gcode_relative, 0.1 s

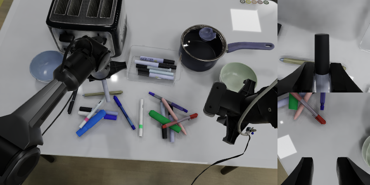R 294 -236 183, 24 5 -97, 90 -38 20, 26. L 440 114 107, 29 7 -95, 24 -97 0, 15. Camera 111 -14 692, 42 1 -91, 3 -100 0

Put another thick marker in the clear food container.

T1 G91 G1 X0.0 Y0.0 Z0.0 A0.0 B0.0 C0.0 S26.9
T2 G91 G1 X0.0 Y0.0 Z-0.7 A0.0 B0.0 C0.0 S0.0
